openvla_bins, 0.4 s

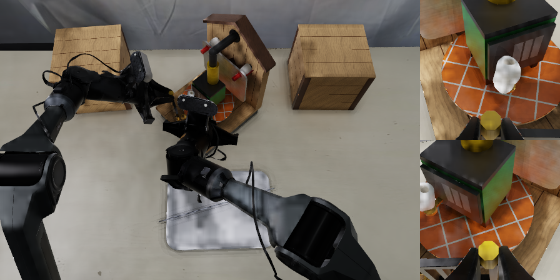R -9 -46 817, 19 -42 89, 97 19 -11, 12. L -106 -111 865, 79 3 62, 30 86 -42, 11. Camera 852, -1 -45 -89

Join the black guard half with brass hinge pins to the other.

124 126 128 129 127 128 0 128 128 128 128 128 128 0
